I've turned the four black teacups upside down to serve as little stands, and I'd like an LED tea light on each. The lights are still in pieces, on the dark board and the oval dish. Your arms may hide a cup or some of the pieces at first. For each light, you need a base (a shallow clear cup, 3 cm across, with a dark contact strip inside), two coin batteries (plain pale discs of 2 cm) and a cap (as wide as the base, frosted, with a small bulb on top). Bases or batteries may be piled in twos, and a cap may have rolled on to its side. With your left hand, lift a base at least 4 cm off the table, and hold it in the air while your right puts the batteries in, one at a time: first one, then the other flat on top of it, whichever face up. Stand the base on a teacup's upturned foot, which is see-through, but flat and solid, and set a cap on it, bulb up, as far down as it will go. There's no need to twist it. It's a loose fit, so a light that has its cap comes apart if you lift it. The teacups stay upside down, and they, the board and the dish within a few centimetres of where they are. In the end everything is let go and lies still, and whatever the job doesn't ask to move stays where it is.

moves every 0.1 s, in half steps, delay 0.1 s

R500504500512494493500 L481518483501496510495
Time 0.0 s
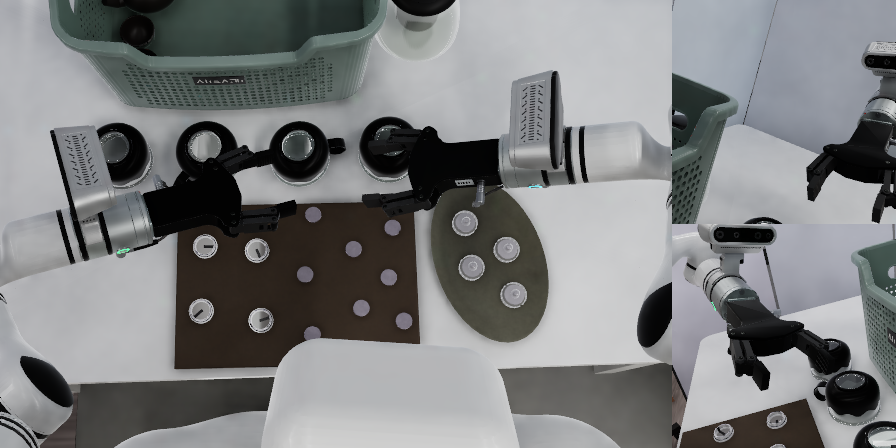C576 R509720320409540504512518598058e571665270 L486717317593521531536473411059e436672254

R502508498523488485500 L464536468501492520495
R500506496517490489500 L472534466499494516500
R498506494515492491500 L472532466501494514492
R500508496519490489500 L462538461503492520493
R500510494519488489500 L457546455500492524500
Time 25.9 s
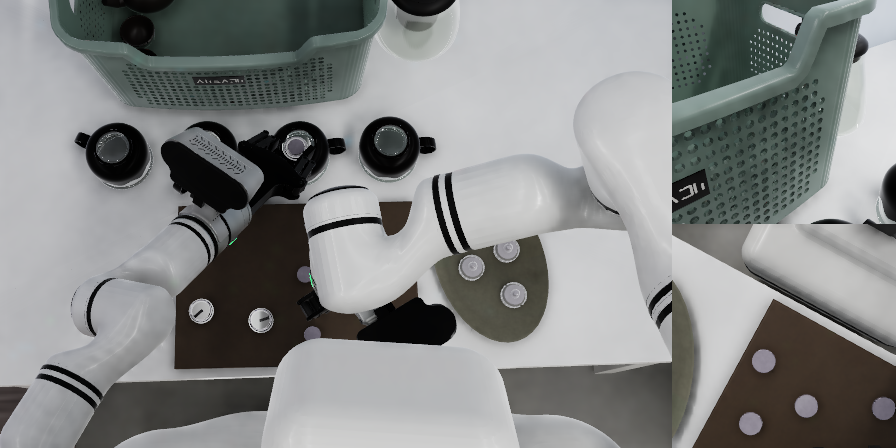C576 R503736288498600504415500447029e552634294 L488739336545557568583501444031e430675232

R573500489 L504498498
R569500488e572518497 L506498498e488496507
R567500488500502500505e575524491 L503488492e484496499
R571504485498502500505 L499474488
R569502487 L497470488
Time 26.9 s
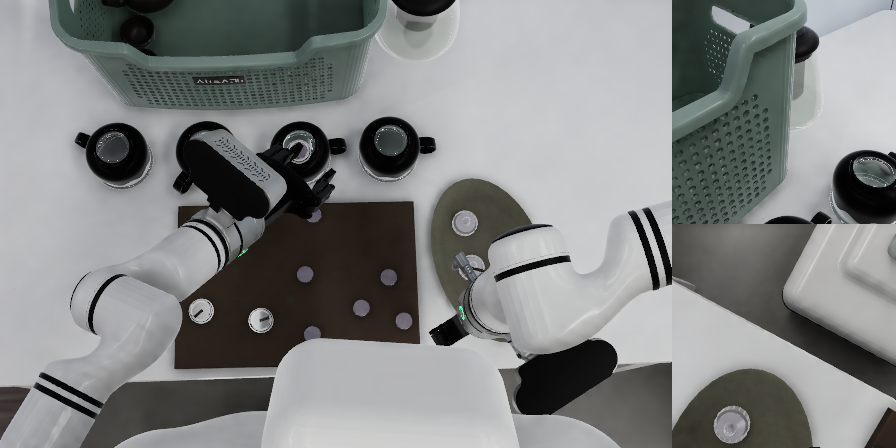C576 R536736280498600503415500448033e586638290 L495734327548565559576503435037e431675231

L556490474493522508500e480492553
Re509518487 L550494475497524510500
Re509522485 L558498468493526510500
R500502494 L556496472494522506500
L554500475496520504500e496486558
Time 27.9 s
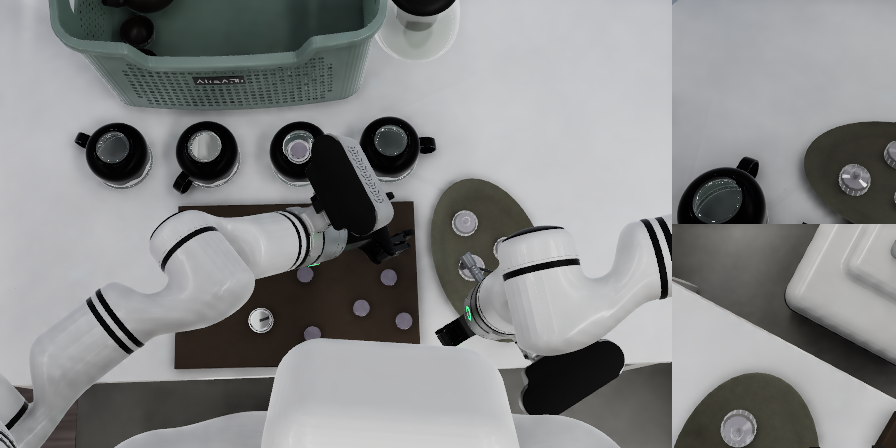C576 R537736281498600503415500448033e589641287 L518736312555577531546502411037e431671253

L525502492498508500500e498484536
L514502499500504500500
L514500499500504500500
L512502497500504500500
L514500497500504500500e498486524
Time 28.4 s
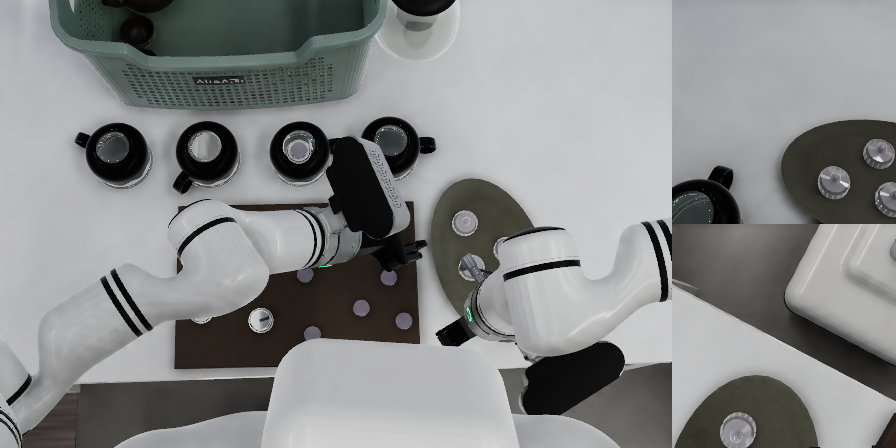C576 R537737280498600503415500448033e589642286 L522738309556579525539501408037e431669259

L516500495500504498500e496484526
Re503510492 L510500501502504500500
Re503510492 L506500502
L504496502
L506496502
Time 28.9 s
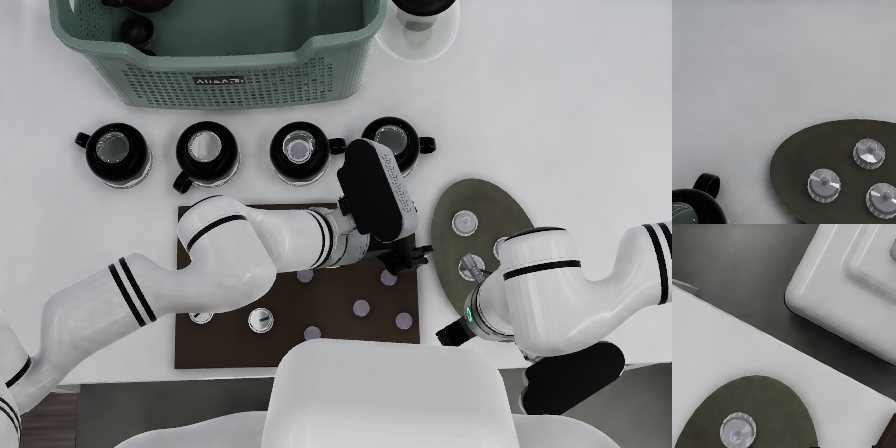C576 R537737280498600503415500448033e589644285 L524739308557579522536501407037e431667263

L506496502
L506496502
L504498500
L504498500
hold
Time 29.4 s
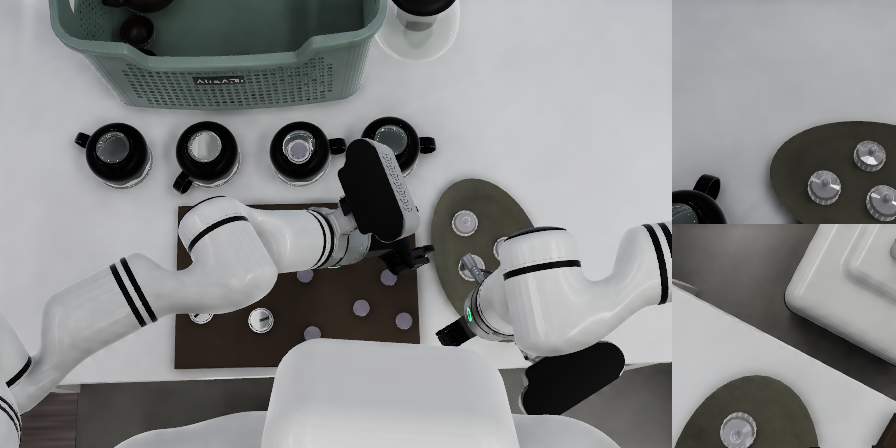C576 R537737280498600503415500448033e589644285 L525738308557579523536501407037e432667263

hold
hold
L525512510
L549524519
L563528522
L565528520
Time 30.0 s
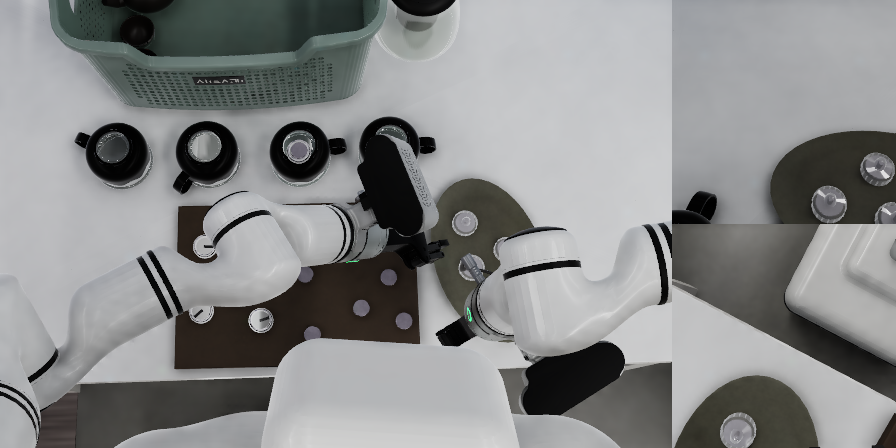C576 R537737280498600503415500448033e589644285 L531742311557579523536501407037e438667265

L547518513e542484531
L534520508e530482528
L523528514
L517530509
L516524501
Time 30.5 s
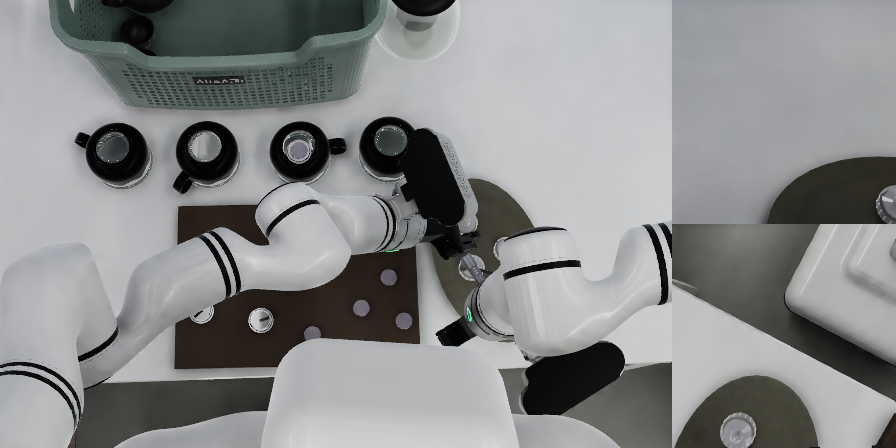C576 R537737280498600503415500448033e589644285 L540748314557579523536501407037e449664271

L508518503e513488513
L504512500e509486517
L500504506500500500485
L494504506500498500485
L496502506500498500491
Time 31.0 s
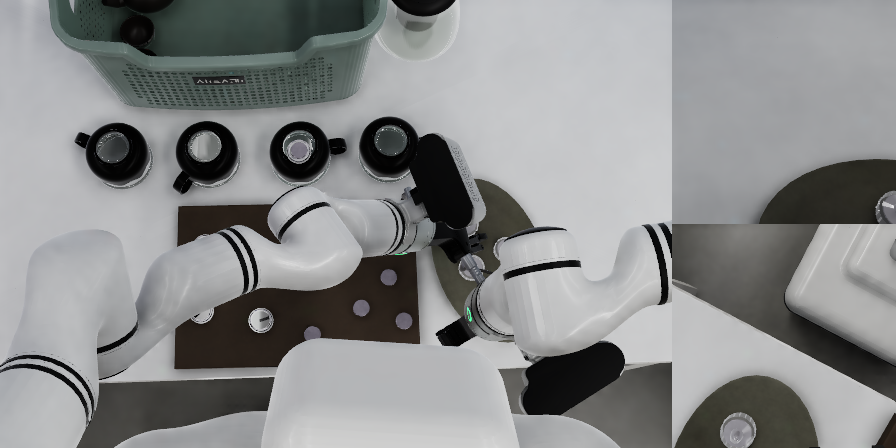C576 R537737280498600503415500448033e589644285 L543752314557579522536500407032e453662272

L496502504500500500494
L496502504500500500494
L496502504500498500494
L494482504500500500504
L494462502
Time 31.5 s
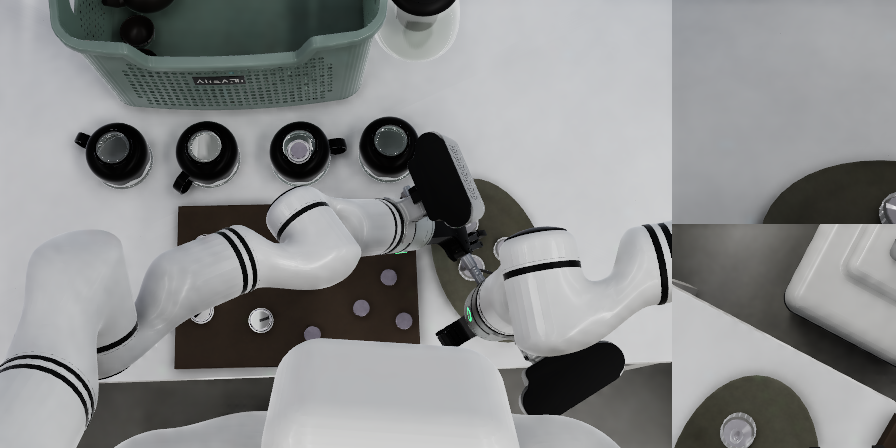C576 R537737280498600503415500448033e589644285 L542751314558579522536500407029e452662273

L488446507
L477444511
L481466511e473482518
L491490507e491488513
hold
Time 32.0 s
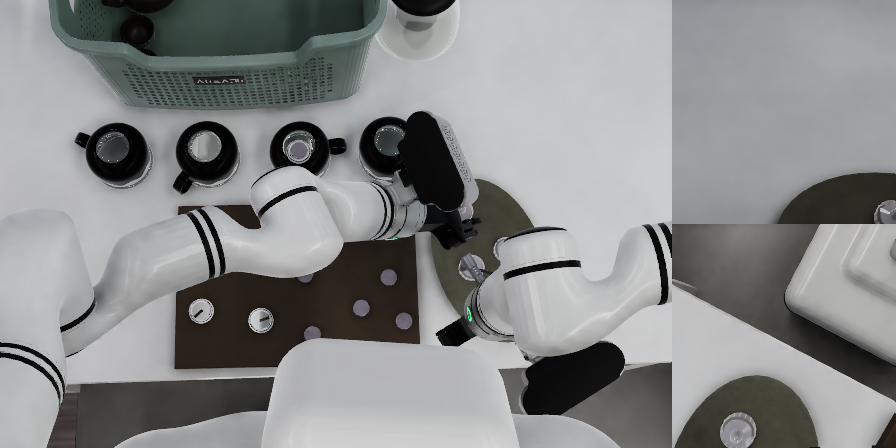C576 R537737280498600503415500448033e589644285 L539741316557579522536500407029e445659276

hold
hold
hold
L470496500502490500500
L440492500504482498500
L446498502504488500500
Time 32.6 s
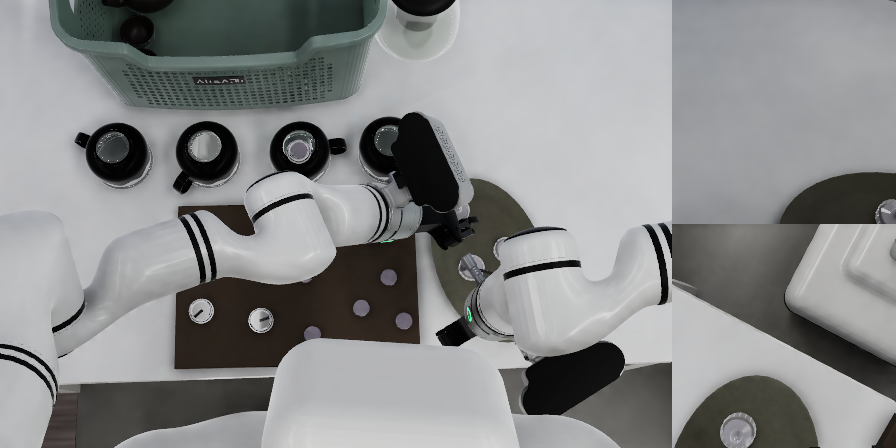C576 R537737280498600503415500448033e589644285 L536740316557578526540500409029e442660275

L446498502504486498500
L440492500506482496500
L422494503506478496500
L450496503504486498500
L450498503504486496500
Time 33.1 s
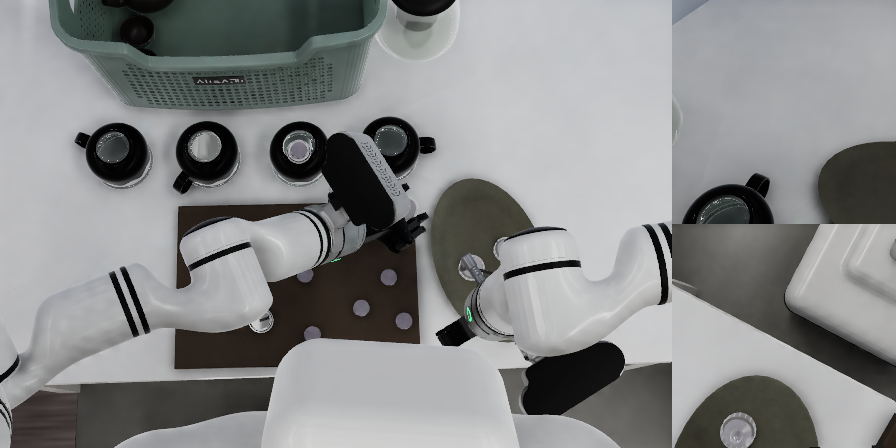C576 R537737280498600503415500448033e589644285 L523738316555575536552503415029e429665264

L440490502505482492500
L420494501504478494500
L450496501504486498500
L452496501504488496500
L440490502507484490500
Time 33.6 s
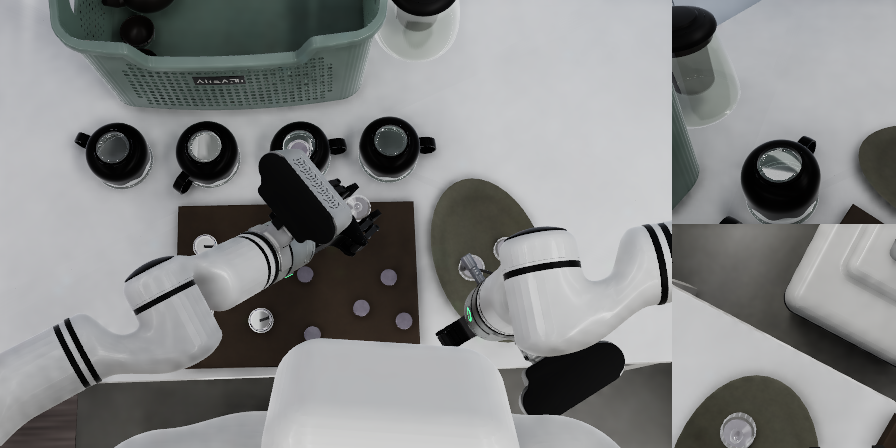C576 R537737280498600503415500448033e589644285 L508737316552572546563505423029e420668251

L420494503507478492500e478508402
L450498501502486496500e499512428
L456496497501486492500
L448488501505484488500
L434494500507482492500
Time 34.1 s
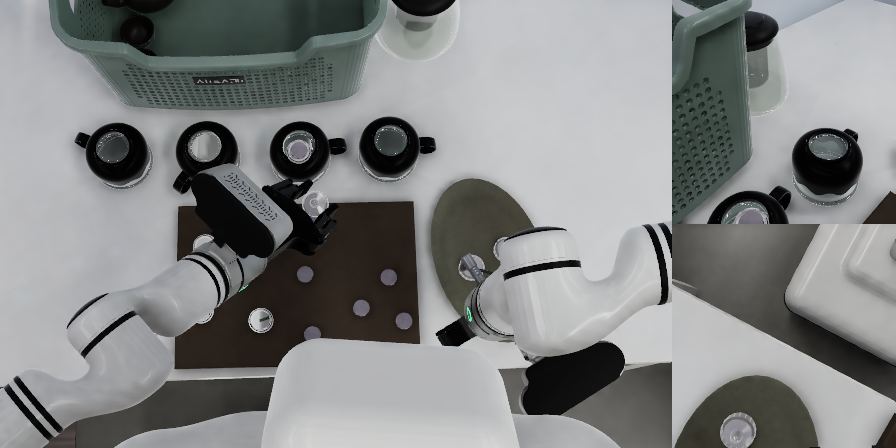C576 R537737280498600503415500448033e589644285 L494734317550565557574503432029e416669233

L448496499504486494500e498496446
L460496499502490494500
L468496500503490492500
L470498500502492496500
L474500500502494498500
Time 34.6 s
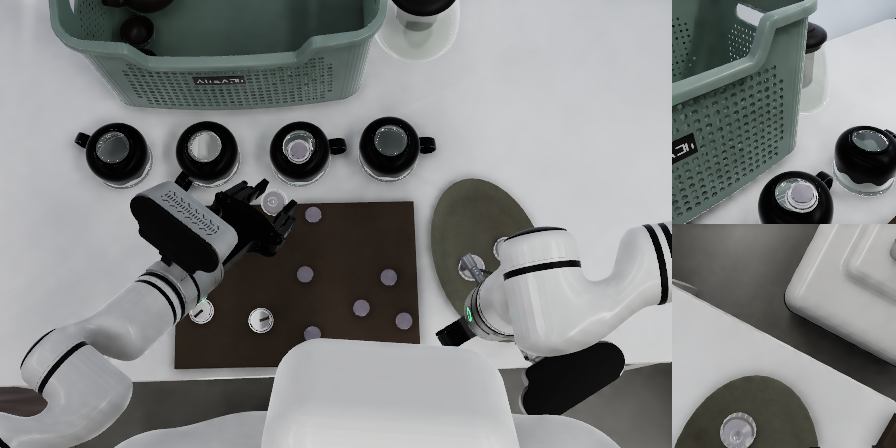C576 R537737280498600503415500448033e589644285 L483733317547560565580501440029e413666223

L480496501502496496500
L482498501
L484502499500496498500e505500484
L486500499e509502483
L488500499498494496500
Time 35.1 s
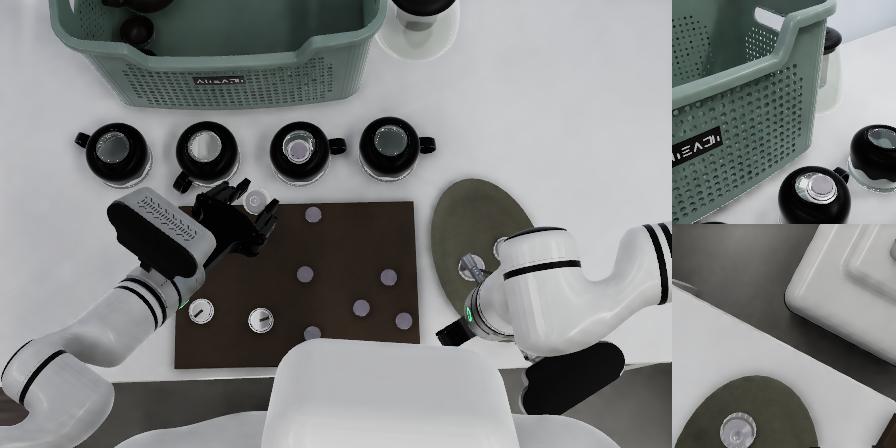C576 R537737280498600503415500448033e589644285 L478732317546558567582502442029e412665220

L488498501500494496500
L492500499
L494502500
hold
hold
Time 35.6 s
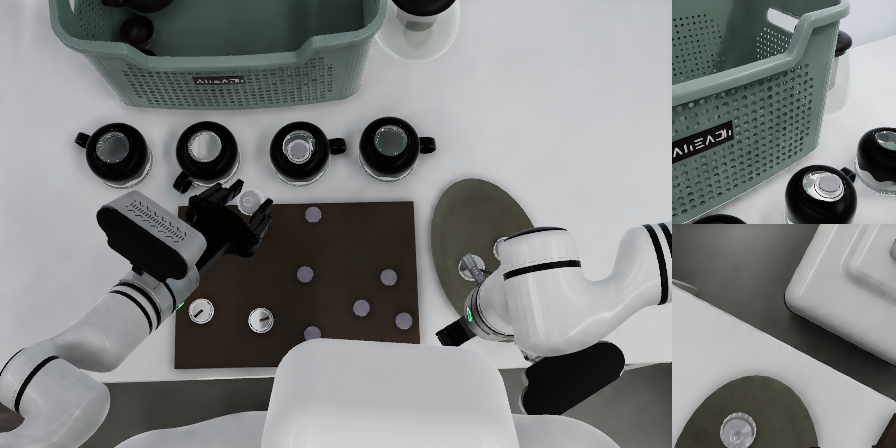C576 R537737280498600503415500448033e589644285 L477732317546557568583500445029e412665218

hold
L513500517
L526500536
L541494547
L543494547
L543494547
L539496545
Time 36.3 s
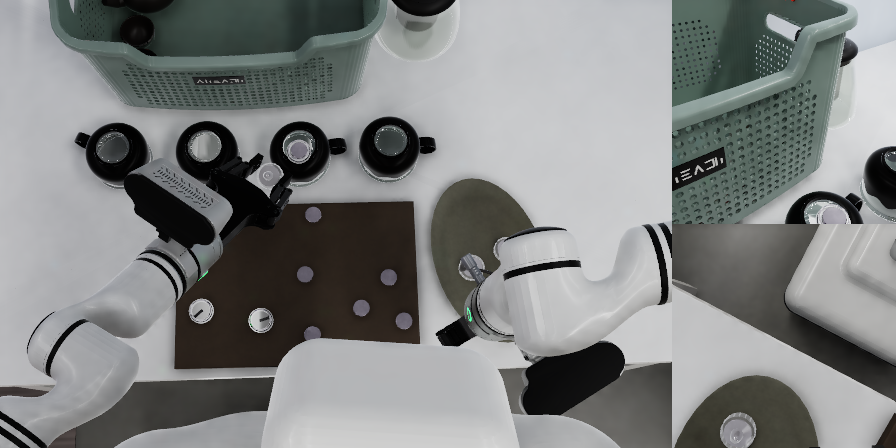C576 R537737280498600503415500448033e589644285 L483732326545558568583500445029e418670225

L528496528
L517510515
L509524511
L508516507
L510506505
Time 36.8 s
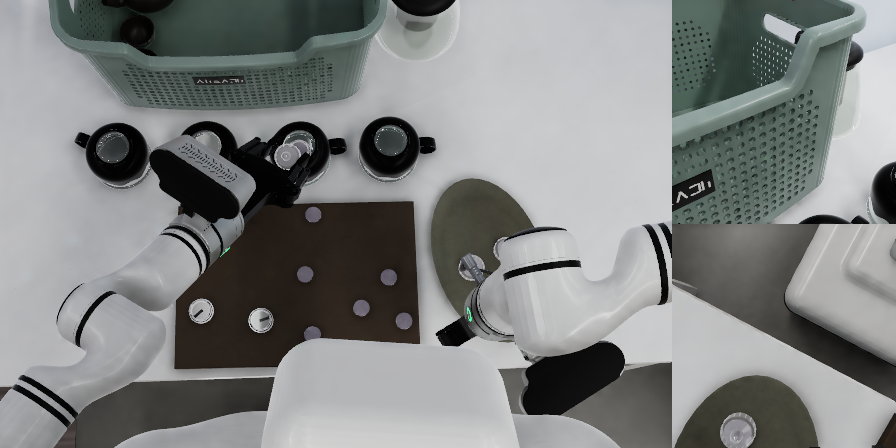C576 R537737280498600503415500448033e589644285 L487735332545558568584500445029e423672231

L510508507
L510508507
L511502509
L509500509
L507498509
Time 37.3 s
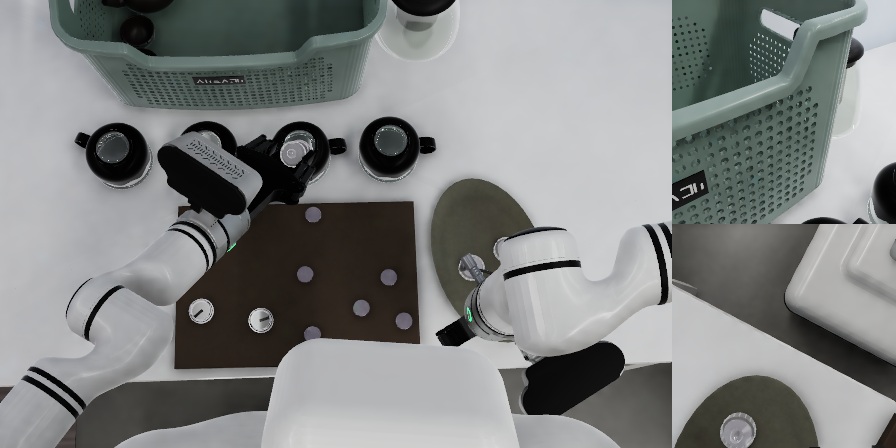C576 R537737280498600503415500448033e589644285 L489737333545558568583500445029e424673233

L508500507
L508500505500500502500
L506502504496502504500
L506502502492502505500
L504504502489500507500
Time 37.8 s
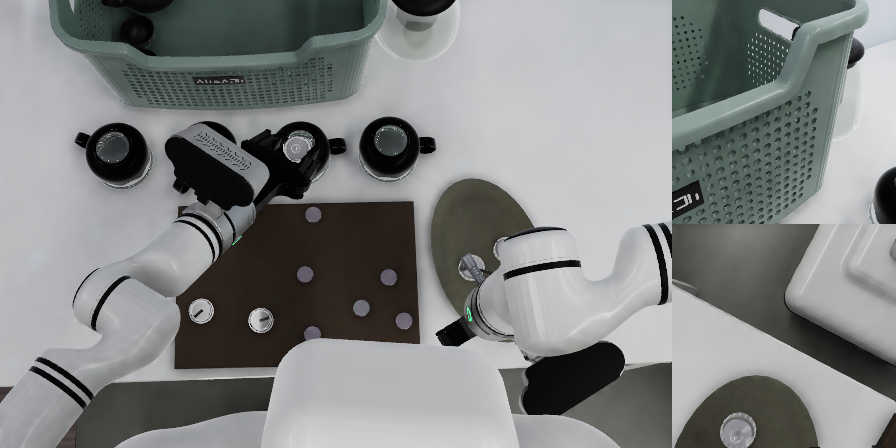C576 R537737280498600503415500448033e589644285 L490737335545560567583500444029e426673235

L504504502487500509500
L504506500487500509500
L502508498487500509500
L502508498485500509500e498492538
L502510496485502509500e493488546
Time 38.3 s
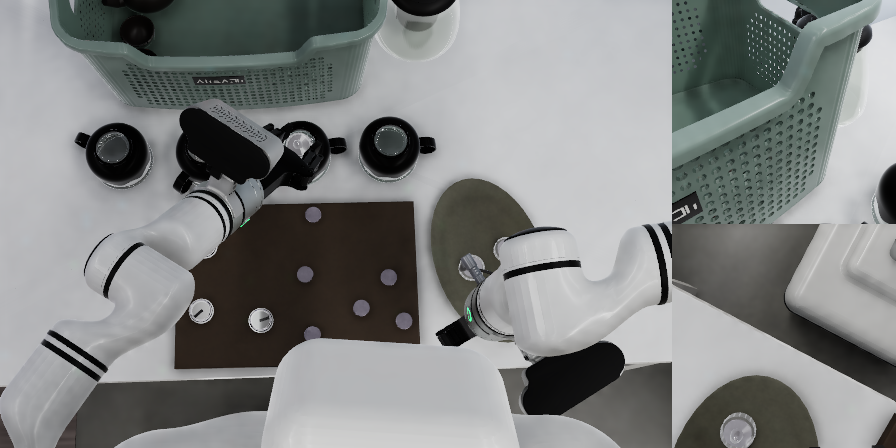C576 R537737280498600503415500448033e589644285 L491737336540569561584500445029e429674241

L498510496487504511500
L496512496487502509500
L496510494492500505500
L496510494496500504500
L495510492e496496506
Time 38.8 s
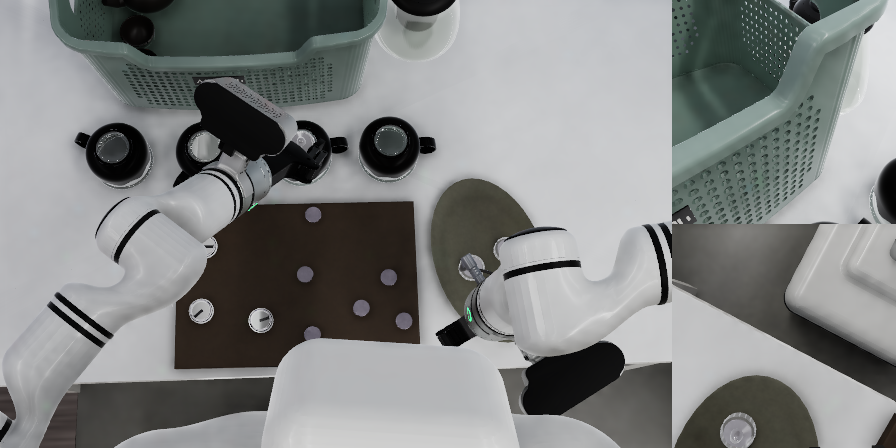C576 R537737280498600503415500448033e589644285 L491737337537575555583500444029e428672248

L495510492
L494510494
L494510494
L494510494
L494510494
L495494492
L493476491
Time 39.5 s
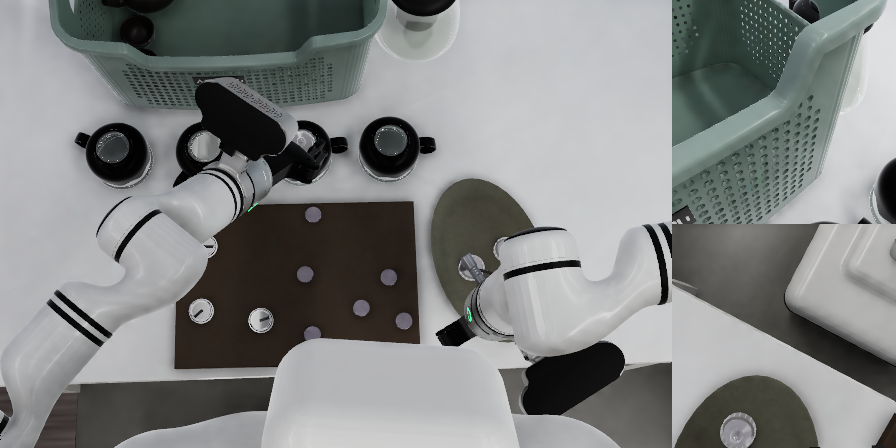C576 R537737280498600503415500448034e589644285 L491737336537575555583500444029e427672248

L489474485502500498500
L485480481506500496500
L469496458511498493500
L463496449515498491500e456494407
L458504445513498491500e460488407
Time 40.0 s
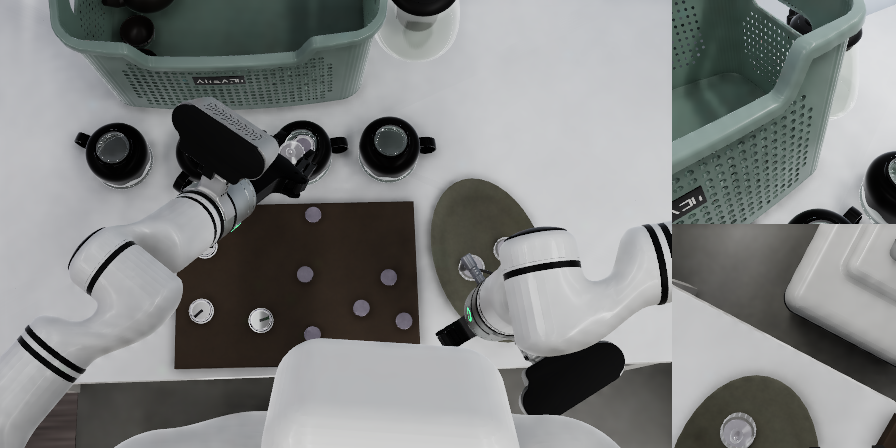C576 R537737280498600503415500448034e589644285 L489732332539571558583500444029e423672242

L474500470508500495500
L478502472506498494500
L484496473510500495500
L480504471506500496500
L483500479506500496500
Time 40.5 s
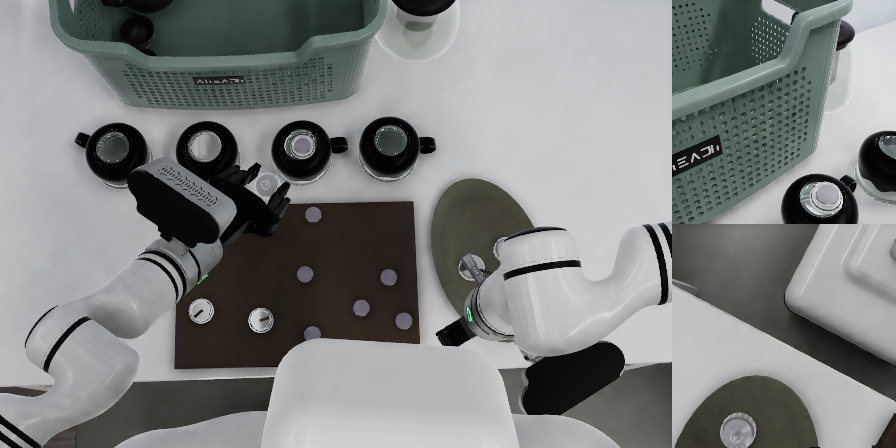C576 R537737280498600503415500448034e589644285 L481732322543563565583500444029e416669225

L487500483504500496500e496492472
L489502483502500496500
L491500487
L493502489504500498500
L493500489
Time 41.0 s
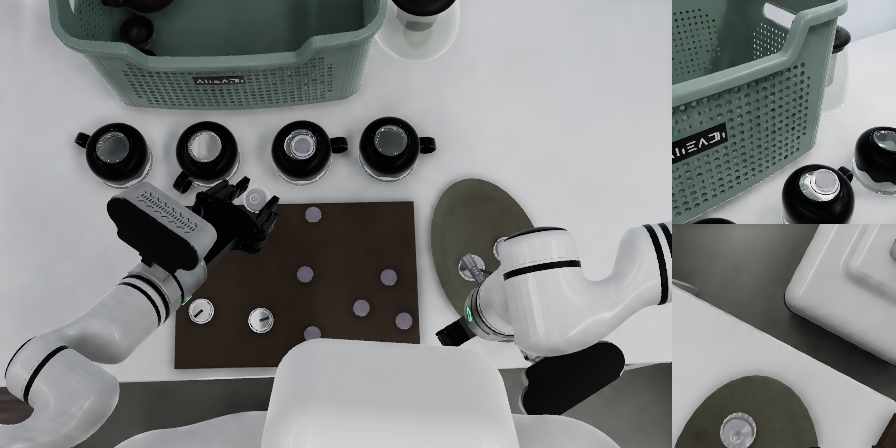C576 R537737280498600503415500448034e589644285 L478732318545559567583500444029e414666219

L491502487502498498500
L495500492
L498502494
hold
hold
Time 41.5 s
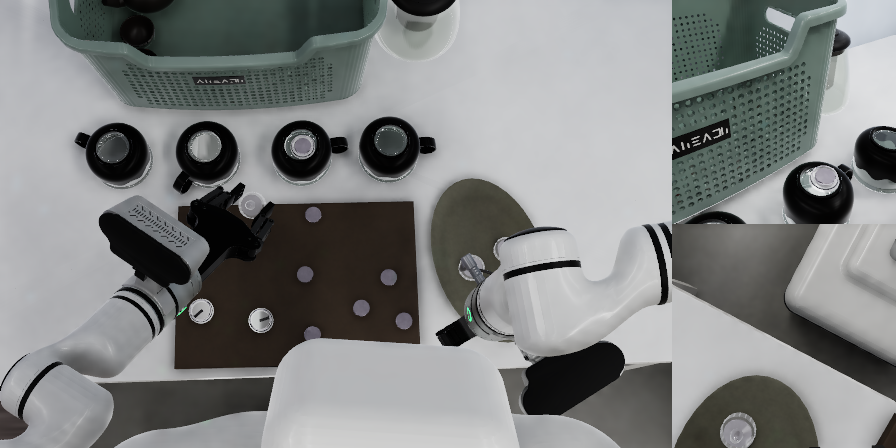C576 R537737280498600503415500448034e589644285 L477732316545557568584500445029e414666217

hold
L513500519
L528500538
L541492553
L542494555
L542494555
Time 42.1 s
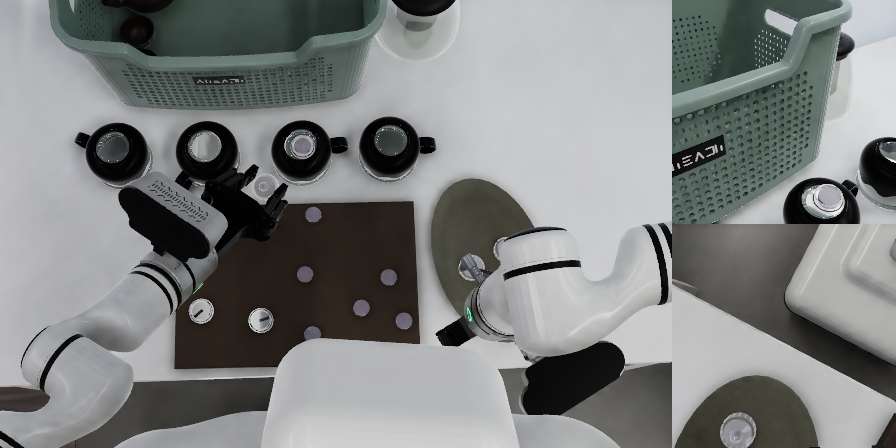C576 R537737280498600503415500448034e589644285 L482733323545558568584500445029e417669223

L541494549
L530494532
L517508519
L509522513
L508514507
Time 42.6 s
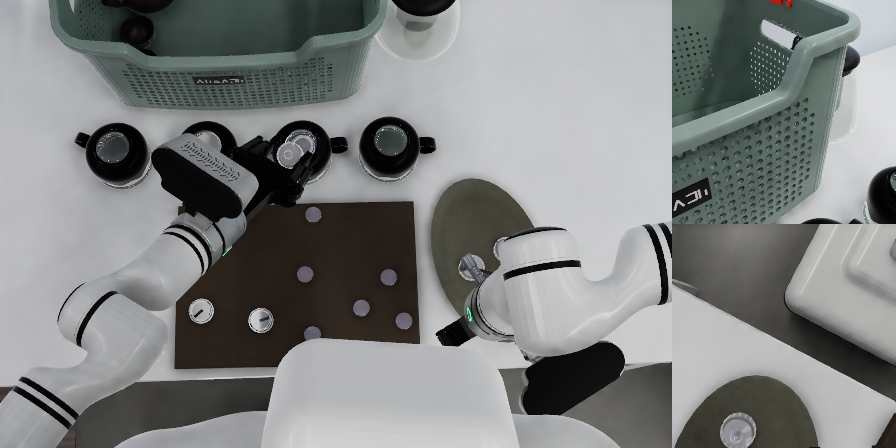C576 R537737280498600503415500448034e589644285 L488734332545558568584500445029e423673231

L510506507
L509508509
L511506509
L511502509
L509498509
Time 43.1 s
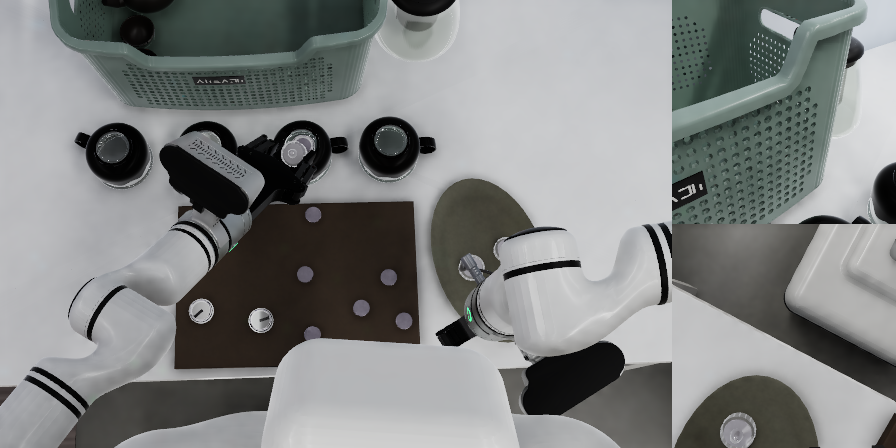C576 R537737280498600503415500448034e589644285 L489737333545558568583500445029e425673233

L507498509
L508498507
L506500506
L506500506496502504500
L506502504492502505500
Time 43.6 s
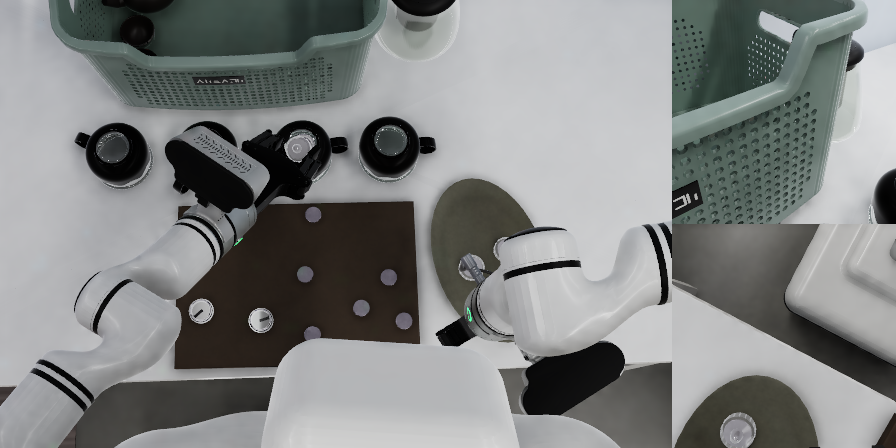C576 R537737280498600503415500448034e589644285 L490737335545558568583500445029e426673235

L504502502489500507500
L504504502487500509500
L504506500487500509500
L504508500487500509500
L502508498485500509500e500494538
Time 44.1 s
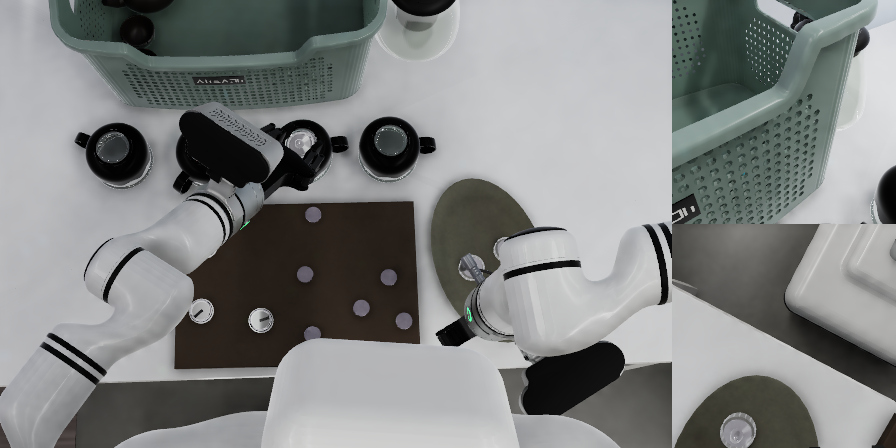C576 R537737280498600503415500448034e589644285 L491737336541567562583501445029e428674240

L502510496485500509500e495490544
L498510496487502509500
L498510496487502509500
L496510494492500505500
L496510494496500504500
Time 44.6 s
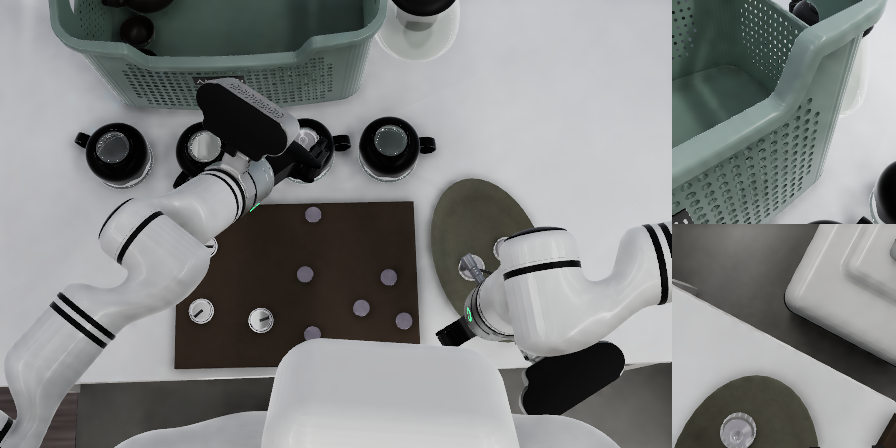C576 R537737280498600503415500448034e589644285 L492737337537574556583500444029e428672248

L494510494
L494510494
L494510494
L494510494
L494510494
L494510494
L499492492
L501472492
L529472486
L555480482500498500500e527506510
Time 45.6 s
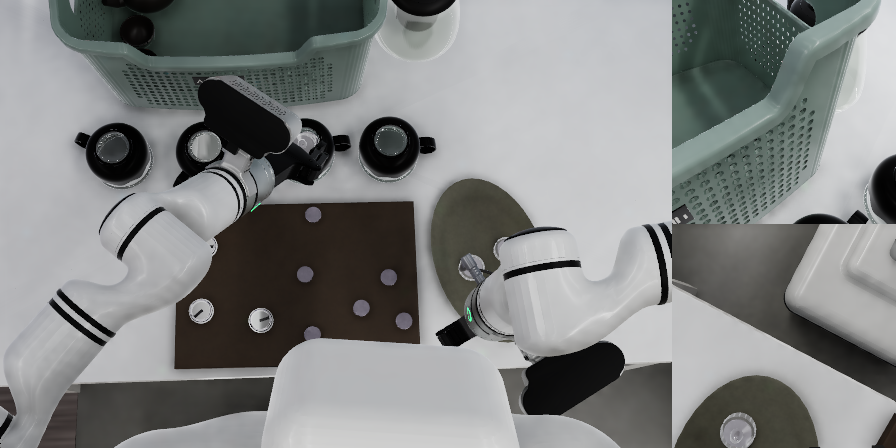C576 R537737280498600503415500448034e589644285 L492735335535576554583500445029e429672249

L562490476e527502516
L559494480500500502500
L566504476
L578506471498498500500
L553504479e521496523
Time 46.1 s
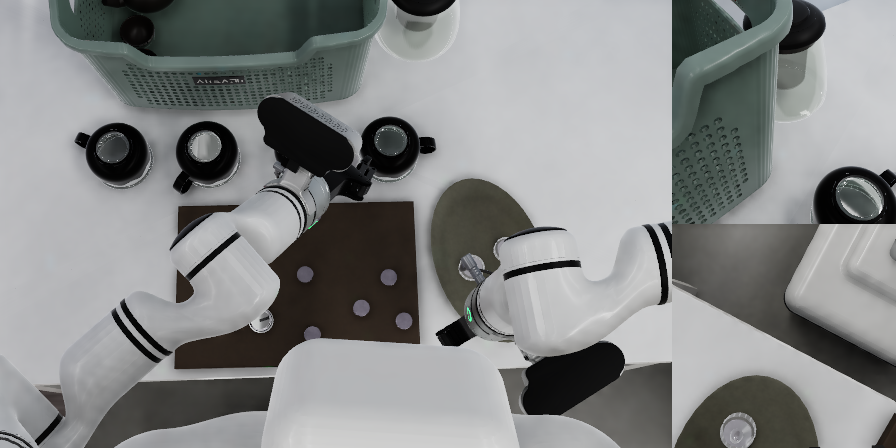C576 R537737280498600503415500448034e589644285 L505734330534577554584501446029e437674250

L553506479e486462585
L553512483502500502500
L559510484504502506500
L547504489e536468557
L551506485502502502500
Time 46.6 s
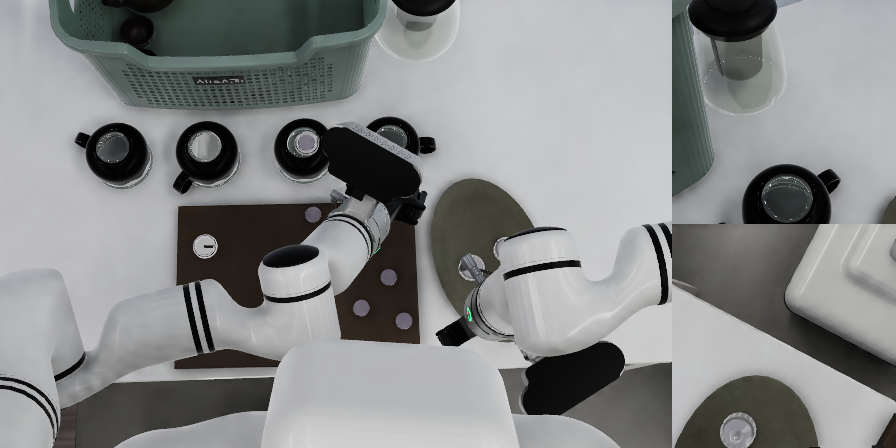C576 R537737280498600503415500448034e589644285 L521737324532578554586499450029e443666267

L558516478
L574518469500500500500e577478523
L555510480e562472528
L547512481500502500500
L541520485
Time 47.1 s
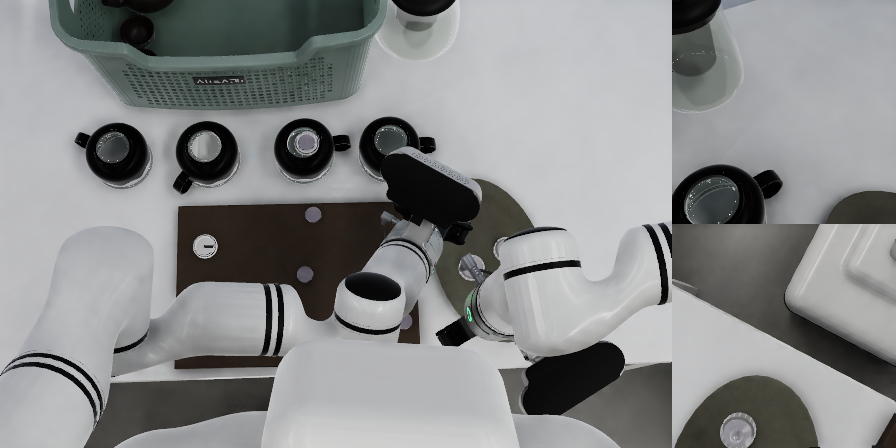C576 R537737280498600503415500448034e589644285 L533742319530579554588499452029e458660274

L547516485502502502500e629374551
L530500498504504504500e586414526
L516490507508504505500
L504500498
L502502498
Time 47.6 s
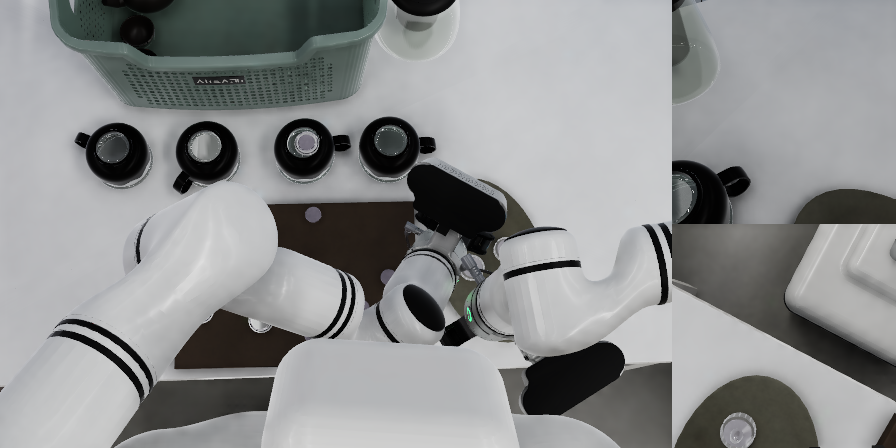C576 R537737280498600503415500448034e590643285 L539744317531579553587499451029e474643282

L502502498
L502502498
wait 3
R530500502 L472492506492502501500
R558500502 L443484512486504503500
R552502503 L448484523492500503500e434492530
R520500503 L449486521490500503500e426500521
R500500500 L439486510482502501500
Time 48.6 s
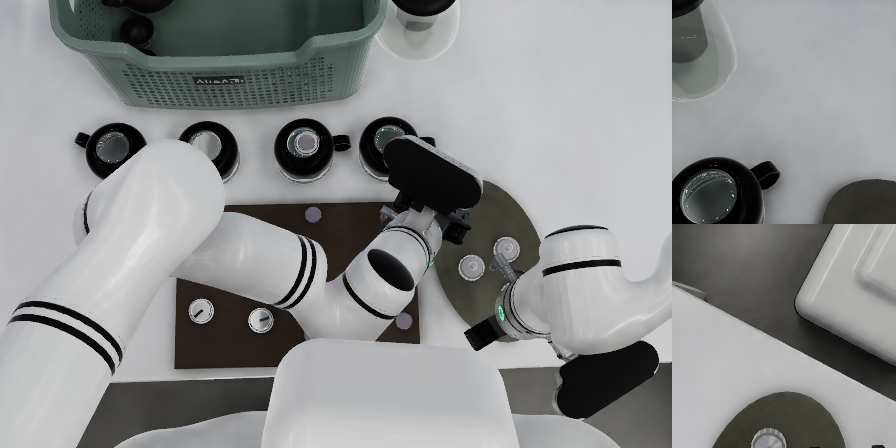C576 R545737281499600503415500448034e597641282 L531742318531583546585497448029e464640287

Re503508492 L422478525484500503500
Re505510492 L453484519492500501500e441492510
L455484517494500502500e434508500
L439486510490500499500
L428482521492498499500
